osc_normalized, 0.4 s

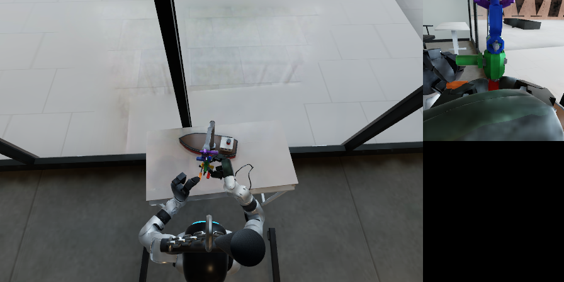R 319 -6 228, 25 96 -12, 97 -25 2, 12, tips -28 77 130, -23 90 127, -57 44 58. L 263 35 215, 54 -84 9, -12 4 99, 10, tips 21 70 119, 21 82 123, 50 34 46. Camera 26 -8 1100, 42 -2 -91, -2 -100 1

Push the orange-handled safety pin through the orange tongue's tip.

[0.000, 0.000, 0.000, 0.000, 0.000, 0.000, 1.00, 0.000, 0.000, 0.000, 0.000, 0.000, 0.000, 0.000, 0.000, 0.000, 0.030, -0.008, -0.003, 0.009, -0.001, -0.011, 1.00, 0.000, 0.000, 0.000, 0.000, 0.000, 0.000, 0.000, 0.000, 0.000]
